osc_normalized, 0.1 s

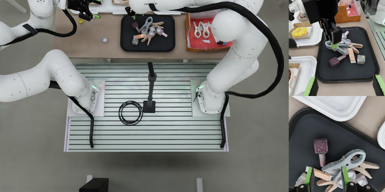R 392 58 118, 0 0 -100, 46 -89 0, 48. L 352 251 216, -2 -90 -44, -100 2 0, 88. Camera -315 8 1108, 22 1 -98, 1 -100 -1

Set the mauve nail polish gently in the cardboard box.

[0.001, 0.016, -0.019, -0.003, -0.003, 0.012, -0.11, 0.000, 0.000, 0.000, 0.000, 0.000, 0.000, -1.00]
